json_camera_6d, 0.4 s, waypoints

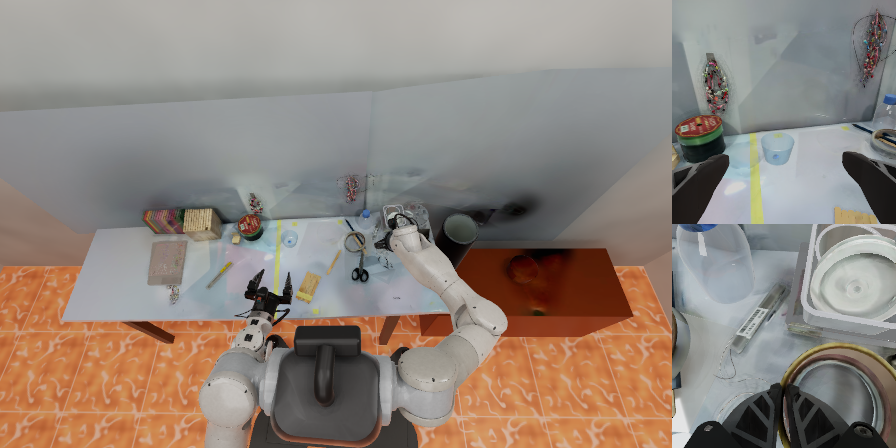R 201 68 1364, -11 2 99, 97 -23 11, 4. L -200 169 1177, 17 -71 68, 99 12 -12, 82. Camera 1263, -2 -50 -87
{"right": {"position": [0.201, 0.068, 1.364], "rotation": [-0.234, -0.972, -0.010, 0.966, -0.234, 0.110], "gripper": 0.004}, "left": {"position": [-0.200, 0.169, 1.177], "rotation": [-0.003, -0.695, -0.719, 0.986, 0.116, -0.117], "gripper": 0.082}}

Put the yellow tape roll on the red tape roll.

{"right": {"position": [0.203, 0.074, 1.375], "rotation": [-0.231, -0.973, -0.010, 0.967, -0.231, 0.110], "gripper": 0.026}, "left": {"position": [-0.200, 0.169, 1.177], "rotation": [-0.003, -0.695, -0.719, 0.986, 0.116, -0.117], "gripper": 0.082}}
